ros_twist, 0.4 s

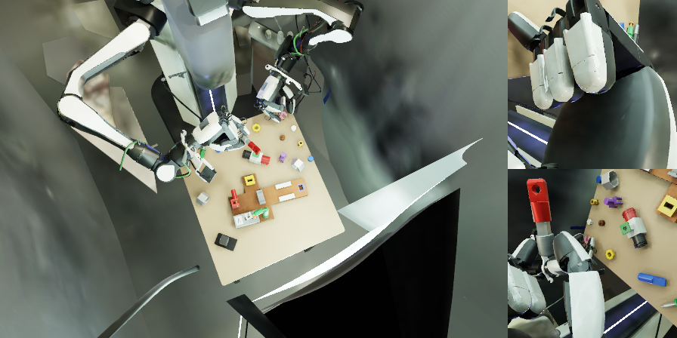R 341 4 247, -16 71 -69, 39 -59 -71, 16, tips 44 94 64, 45 51 70, 22 75 5, 35 74 -9, 46 75 -28. L 235 191 11, 27 9 -96, 26 -96 -1, 35, tips 39 -104 73, 39 -44 75, 22 -73 14, 36 -74 -2, 51 -73 -16. Camera 766 -135 1452, -26 10 -96, 37 93 0

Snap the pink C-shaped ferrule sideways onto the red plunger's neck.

right_twist: {linear: {x: 0.000, y: 0.000, z: 0.000}, angular: {x: 0.00, y: 0.00, z: 0.00}}
right_gripper: {position: 0.000}
right_thumb: {thumb_x: 0.000, thumb_y: 0.000, thumb_z: 0.000}
right_index: {index_x: 0.000, index_y: 0.000, index_z: 0.000}
right_middle: {middle_x: 0.000, middle_y: 0.000, middle_z: 0.000}
right_ring: {ring_x: 0.000, ring_y: 0.000, ring_z: 0.000}
right_little: {little_x: 0.000, little_y: 0.000, little_z: 0.000}
left_twist: {linear: {x: -0.008, y: -0.001, z: -0.009}, angular: {x: -0.02, y: 0.00, z: 0.00}}
left_gripper: {position: 0.013}
left_thumb: {thumb_x: 0.002, thumb_y: 0.014, thumb_z: -0.003}
left_index: {index_x: 0.000, index_y: -0.009, index_z: -0.003}
left_middle: {middle_x: 0.000, middle_y: 0.000, middle_z: 0.000}
left_ring: {ring_x: 0.000, ring_y: 0.000, ring_z: 0.000}
left_little: {little_x: 0.000, little_y: 0.000, little_z: 0.000}
